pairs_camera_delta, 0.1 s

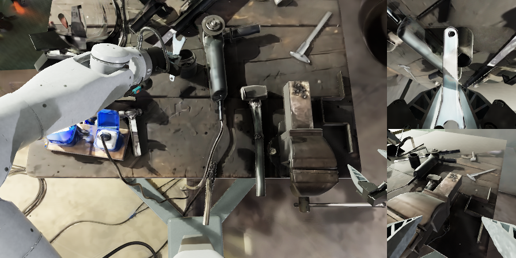R 402 73 689, -33 -56 76, 91 -41 10, 82. L -47 -204 805, 51 -33 79, -82 -46 34, 23. Camera 888, 0 -26 -97

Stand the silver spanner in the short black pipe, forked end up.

L: position x=+15 y=-28 z=-22 rotation rx=+12.3 ry=+3.0 rz=+0.8 grip=-18
